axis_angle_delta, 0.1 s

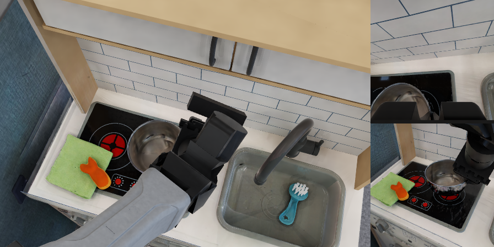R 401 -86 131, 64 21 -74, 1 -96 -27, 4. Camera 159 -163 823, 40 12 -91, 29 -96 0

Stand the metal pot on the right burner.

position: -0.1 0.0 -0.4; rotation: -0.16 0.87 -0.47 0.4; gripper: 0.0
